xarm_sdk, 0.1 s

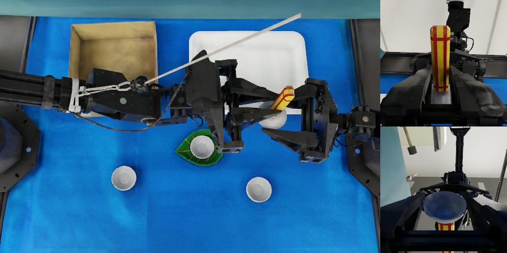R 30 -141 208, 10 100 -1, -99 10 4, 53. L 29 -133 270, 5 -100 -3, -100 -5 0, 21. Camera -167 5 798, 28 0 -96, 2 -100 0
right.set_servo_cartesian([30.2, -141.2, 208.1, 100.2, 87.7, -175.5])
right.set_gripper_position(642)
left.set_servo_cartesian([28.8, -132.8, 269.5, -175.6, -88.1, -91.4])
left.set_gripper_position(251)

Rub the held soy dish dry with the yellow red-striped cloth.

right.set_servo_cartesian([30.3, -140.7, 208.8, 90.3, 87.6, -185.6])
right.set_gripper_position(146)
left.set_servo_cartesian([29.0, -133.3, 267.9, -178.0, -87.6, -88.9])
left.set_gripper_position(0)
